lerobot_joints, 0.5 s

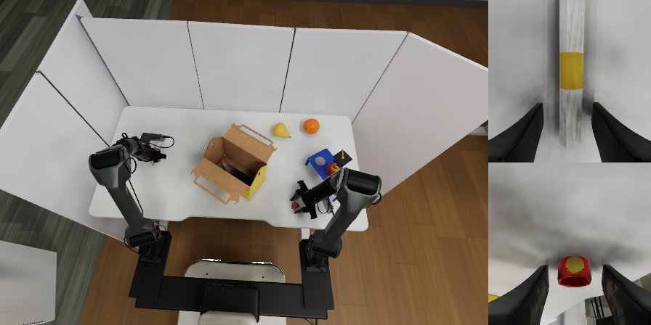R joints -16 107 -32 40 43 23, 187 -249 17, -14 50 -85, -96 -29 -1, 50. L joints 21 118 -62 -13 24 34, 383 408 18, 26 -2 -97, -7 -100 0, 45. Camera -153 -38 1067, 46 2 -89, 5 -100 1
{"right_j1.pos": -16.1, "right_j2.pos": 107.0, "right_j3.pos": -32.1, "right_j4.pos": 40.3, "right_j5.pos": 43.3, "right_j6.pos": 23.1, "right_grip.pos": 51, "left_j1.pos": 20.8, "left_j2.pos": 118.0, "left_j3.pos": -61.8, "left_j4.pos": -12.9, "left_j5.pos": 24.0, "left_j6.pos": 33.7, "left_grip.pos": 45}

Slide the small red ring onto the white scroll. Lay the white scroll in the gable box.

{"right_j1.pos": -16.1, "right_j2.pos": 107.1, "right_j3.pos": -32.0, "right_j4.pos": 40.3, "right_j5.pos": 43.3, "right_j6.pos": 23.1, "right_grip.pos": 17, "left_j1.pos": 20.8, "left_j2.pos": 118.0, "left_j3.pos": -61.8, "left_j4.pos": -13.0, "left_j5.pos": 23.8, "left_j6.pos": 33.9, "left_grip.pos": 11}
